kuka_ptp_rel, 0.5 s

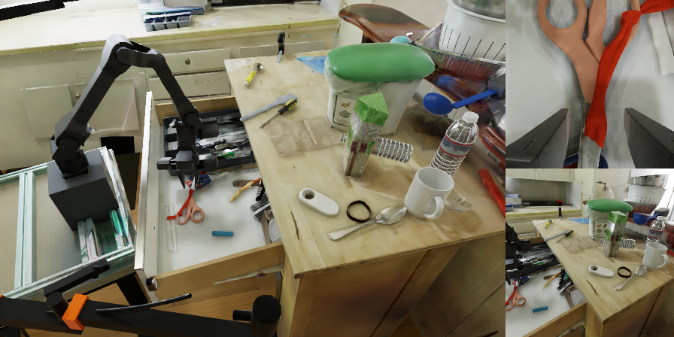R joints 1 135 63 -31 24 119, 291 -63 -142, -20 -42 -89, -91 41 1, 32. Camera 147 -796 587, 34 66 -68, 89 -46 -1

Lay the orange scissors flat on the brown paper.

PTP_REL {A1 -1.17, A2 5.61, A3 0.40, A4 5.82, A5 0.06, A6 -0.21}
